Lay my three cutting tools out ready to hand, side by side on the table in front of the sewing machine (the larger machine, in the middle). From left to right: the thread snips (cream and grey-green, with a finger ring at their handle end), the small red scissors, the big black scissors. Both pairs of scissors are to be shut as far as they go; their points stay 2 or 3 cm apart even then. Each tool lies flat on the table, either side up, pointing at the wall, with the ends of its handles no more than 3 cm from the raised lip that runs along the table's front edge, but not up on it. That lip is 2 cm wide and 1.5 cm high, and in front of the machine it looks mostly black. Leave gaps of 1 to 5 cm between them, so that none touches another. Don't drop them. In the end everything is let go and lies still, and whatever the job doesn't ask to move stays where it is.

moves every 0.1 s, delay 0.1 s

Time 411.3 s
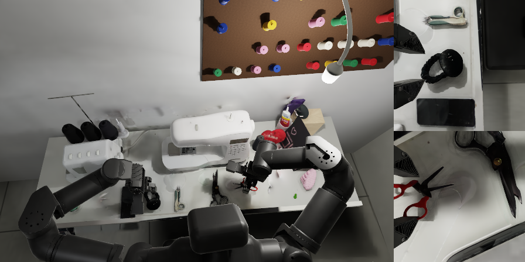C564 R563816329501600499539500592062e607686309 L444791314500600500400500496042e387695266

R488501499500508500490
R486501499500510500490
R485501499501510500490
R488501500501508500490
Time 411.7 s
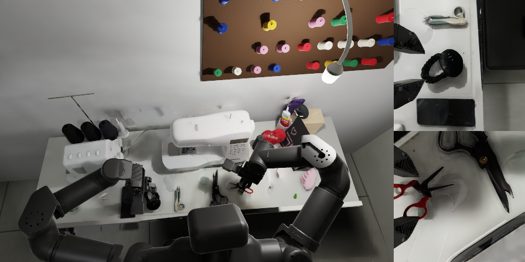C564 R559816328501600499550501587062e605687311 L444791314500600500400500496042e387695266

R488502499500508500490
R487502499501510500490
R486501498501510500490
R488501498500508500490
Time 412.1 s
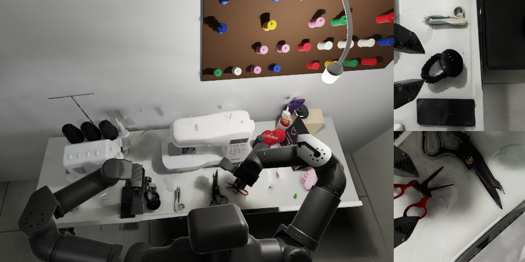C564 R553816326501600499563500578062e603688313 L444791314500600500400500496042e387695266

R488501499500508500490
R487501499501510500490
R486501498501511500490
R488501497500508501490
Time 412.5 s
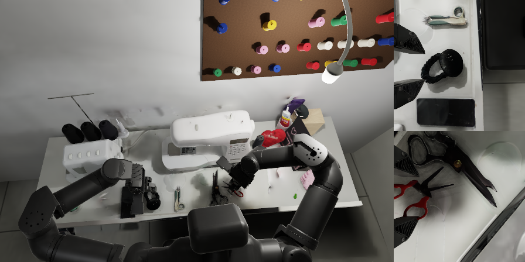C564 R549817325501600499572500569062e601690314 L444791314500600500400500496042e387695266

R488502496500507501490
R487501496500510500490
R485501495500510500490
R487501497500507500490
